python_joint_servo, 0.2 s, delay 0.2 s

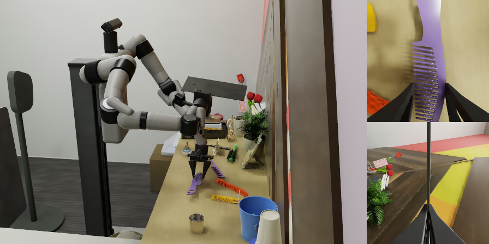R joints -14 64 -8 -98 -16 -76 4, 428 -197 396, 22 95 22, 8 -24 97, 2. L joints -32 -13 -65 -66 -20 45 -55, 398 -222 39, -7 -35 -93, -98 18 0, 40. Camera 497 -1751 841, -10 93 -34, 99 11 0
right.servo_j([-0.244, 1.122, -0.134, -1.707, -0.274, -1.328, 0.071])
right.gripper.move(0.002)
left.servo_j([-0.564, -0.225, -1.142, -1.145, -0.341, 0.789, -0.956])
left.gripper.move(0.040)

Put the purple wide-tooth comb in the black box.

right.gripper.move(0.000)
left.servo_j([-0.677, -0.009, -1.195, -1.312, -0.116, 0.813, -0.819])
left.gripper.move(0.035)
